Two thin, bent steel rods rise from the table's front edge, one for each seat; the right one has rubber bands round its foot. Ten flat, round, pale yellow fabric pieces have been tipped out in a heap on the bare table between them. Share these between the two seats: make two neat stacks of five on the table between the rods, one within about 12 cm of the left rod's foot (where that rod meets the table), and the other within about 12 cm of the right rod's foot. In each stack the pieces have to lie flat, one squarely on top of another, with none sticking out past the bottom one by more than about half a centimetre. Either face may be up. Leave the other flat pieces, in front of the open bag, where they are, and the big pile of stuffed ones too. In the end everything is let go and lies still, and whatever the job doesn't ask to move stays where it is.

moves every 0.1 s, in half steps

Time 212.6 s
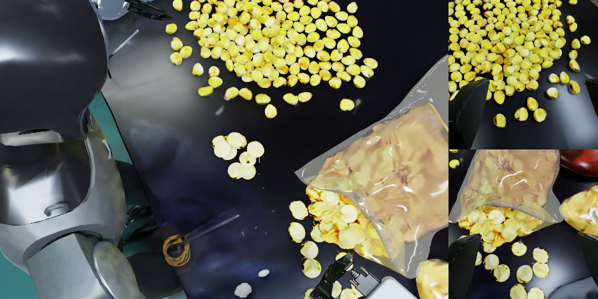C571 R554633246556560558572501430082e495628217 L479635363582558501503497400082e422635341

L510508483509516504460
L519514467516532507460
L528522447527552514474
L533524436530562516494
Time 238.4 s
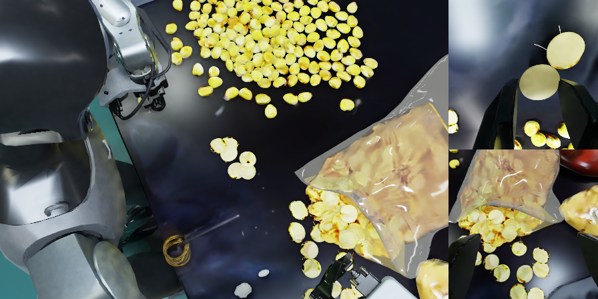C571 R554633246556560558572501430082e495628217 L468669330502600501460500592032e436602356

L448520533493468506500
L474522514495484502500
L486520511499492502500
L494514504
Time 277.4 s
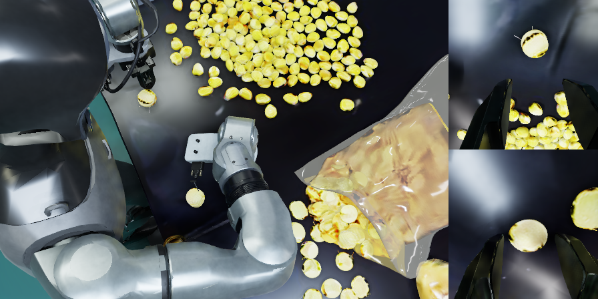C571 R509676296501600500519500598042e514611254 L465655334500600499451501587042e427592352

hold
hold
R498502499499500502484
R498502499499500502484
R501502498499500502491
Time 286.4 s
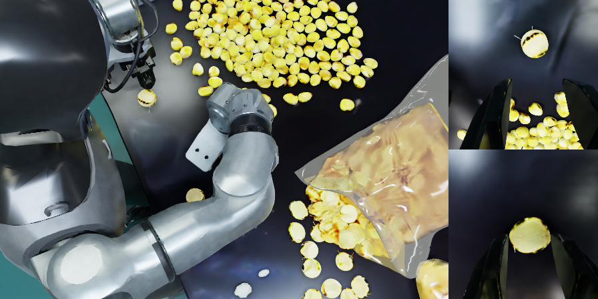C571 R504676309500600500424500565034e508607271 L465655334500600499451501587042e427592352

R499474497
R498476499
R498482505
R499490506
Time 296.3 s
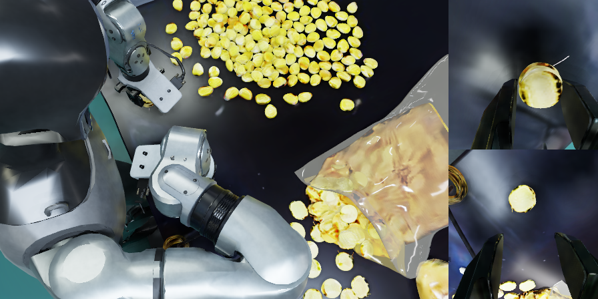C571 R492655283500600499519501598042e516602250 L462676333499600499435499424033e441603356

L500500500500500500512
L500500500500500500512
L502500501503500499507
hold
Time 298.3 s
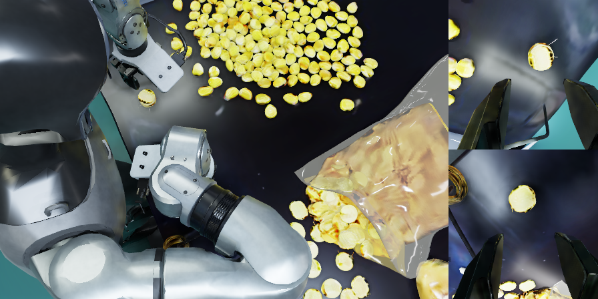C571 R492655283500600499519501598042e516602250 L465657334499600500435500424044e439594355

hold
hold
hold
hold
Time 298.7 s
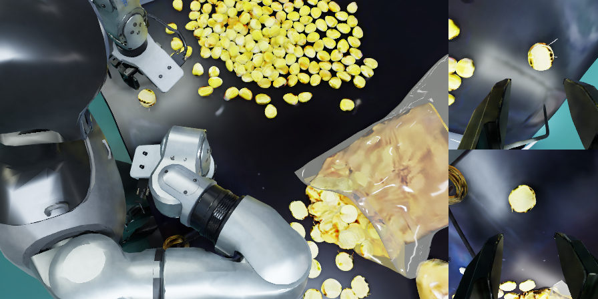C571 R492655283500600499519501598042e516602250 L465657334499600500435500424044e439594355

hold
hold
hold
hold
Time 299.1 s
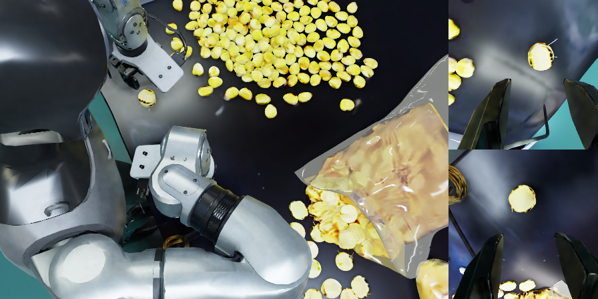C571 R492655283500600499519501598042e516602250 L465657334499600500435500424044e439594355

done
